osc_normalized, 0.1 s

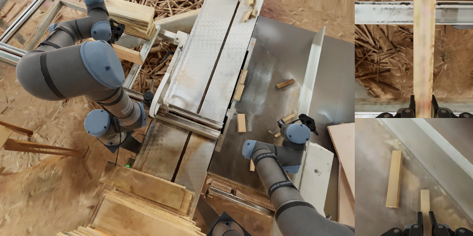R 595 -304 29, 40 -13 -91, -33 -94 -1, 12. L 340 694 117, -4 9 -100, -94 -34 1, 21. Camera 73 -10 996, 21 18 -96, 65 -76 0

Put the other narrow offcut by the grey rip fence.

[0.000, 0.000, 0.000, 0.000, 0.000, 0.000, 1.00, 0.001, -0.001, -0.007, 0.000, 0.000, 0.000, 0.99]
